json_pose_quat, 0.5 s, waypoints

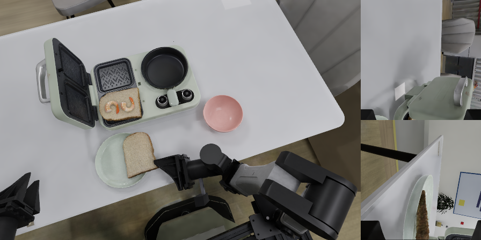R 264 29 50, 11 96 -26, -3 27 96, 35. L 279 327 198, 88 6 -47, 47 -1 88, 32. Camera 153 -13 744, 31 -8 -95, -27 -96 -1
{"right": {"position": [0.264, 0.029, 0.050], "rotation": [0.053, 0.019, 0.794, 0.605], "gripper": 0.035}, "left": {"position": [0.279, 0.327, 0.198], "rotation": [0.346, 0.597, 0.614, 0.384], "gripper": 0.032}}

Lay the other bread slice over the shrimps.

{"right": {"position": [0.275, 0.046, 0.042], "rotation": [0.052, 0.037, 0.796, 0.601]}, "left": {"rotation": [0.346, 0.598, 0.613, 0.383]}}
